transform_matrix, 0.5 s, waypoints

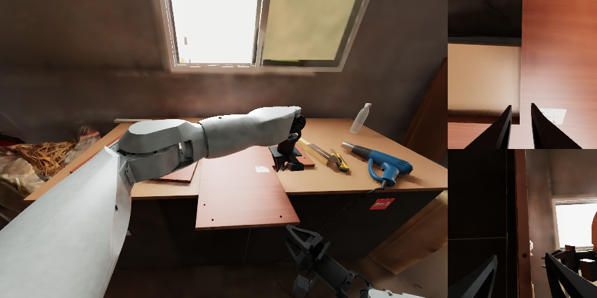R 393 -137 5, 78 62 -3, 6 -2 100, 58. L 623 -170 69, 1 -2 -100, -9 100 -2, 24. Base. Camera 150 62 477, 83 0 -55, 0 -100 1
right matrix: -0.621 0.059 0.781 0.393 0.782 -0.023 0.623 -0.137 0.055 0.998 -0.032 0.005; gripper: 0.058
left matrix: -0.996 -0.088 0.006 0.623 -0.088 0.996 -0.017 -0.170 -0.005 -0.017 -1.000 0.069; gripper: 0.024
base: 0.000 0.000 0.000

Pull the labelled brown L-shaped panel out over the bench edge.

right matrix: -0.615 0.011 0.788 0.440 0.788 0.007 0.615 -0.086 0.001 1.000 -0.013 0.000; gripper: 0.057
left matrix: -0.998 -0.058 -0.008 0.622 -0.058 0.998 -0.001 -0.188 0.008 -0.001 -1.000 0.046
